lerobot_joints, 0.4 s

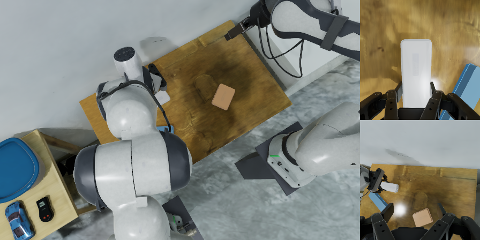R joints 13 -30 -18 -150 19 135 -24, 452 -273 313, 29 36 -89, 18 -93 -32, 87. L joints -32 27 9 -122 -13 137 76, 473 90 28, -21 -1 -98, -98 -1 21, 56. Camera 125 140 1103, 20 -12 -97, -51 -86 0
{"right_j1.pos": 13.2, "right_j2.pos": -30.0, "right_j3.pos": -18.5, "right_j4.pos": -149.9, "right_j5.pos": 18.9, "right_j6.pos": 135.0, "right_j7.pos": -24.0, "right_grip.pos": 99, "left_j1.pos": -32.4, "left_j2.pos": 26.8, "left_j3.pos": 9.4, "left_j4.pos": -122.4, "left_j5.pos": -12.6, "left_j6.pos": 136.6, "left_j7.pos": 76.3, "left_grip.pos": 64}

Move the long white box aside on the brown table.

{"right_j1.pos": 24.3, "right_j2.pos": -19.2, "right_j3.pos": -27.7, "right_j4.pos": -145.2, "right_j5.pos": 36.5, "right_j6.pos": 135.8, "right_j7.pos": -41.4, "right_grip.pos": 99, "left_j1.pos": -32.2, "left_j2.pos": 28.0, "left_j3.pos": 9.2, "left_j4.pos": -121.7, "left_j5.pos": -12.7, "left_j6.pos": 137.3, "left_j7.pos": 76.4, "left_grip.pos": 26}
